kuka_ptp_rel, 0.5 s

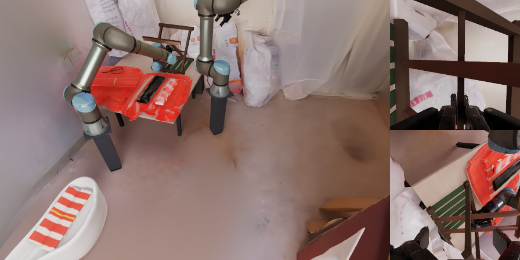R joints 29 -89 88 -55 -63 -86, 392 -627 777, 15 66 -74, -36 73 58, 87. L joints 21 -44 77 -33 63 -89, 546 -277 574, 74 -67 0, -1 0 100, 9. Camera -1121 272 1372, 63 -29 -72, -42 -91 -1

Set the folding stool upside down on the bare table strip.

R: GRIP(87.6)
L: PTP_REL {A1 -0.03, A2 0.09, A3 0.06, A4 -0.07, A5 -0.05, A6 -0.01}
L: GRIP(4.0)
